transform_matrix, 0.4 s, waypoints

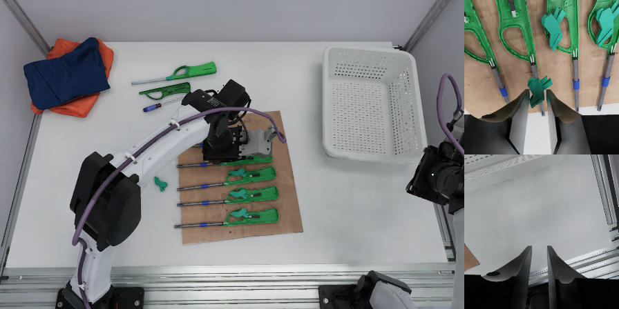R 226 -400 185, 45 -20 -87, -40 -92 0, 20. L 345 37 71, -2 -25 -97, -100 8 0, 16. Camera 10 10 870, 39 -2 -92, -1 -100 1
right matrix: 0.800 -0.396 0.451 0.226 -0.343 -0.918 -0.198 -0.400 0.492 0.004 -0.871 0.185; gripper: 0.020
left matrix: -0.079 -0.997 -0.019 0.345 -0.965 0.081 -0.250 0.037 0.251 -0.001 -0.968 0.071; gripper: 0.016

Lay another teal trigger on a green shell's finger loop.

right matrix: 0.800 -0.393 0.454 0.226 -0.342 -0.919 -0.194 -0.400 0.493 0.000 -0.870 0.184; gripper: 0.018
left matrix: 0.199 -0.979 0.033 0.372 -0.939 -0.200 -0.279 -0.006 0.279 0.025 -0.960 0.051; gripper: 0.000
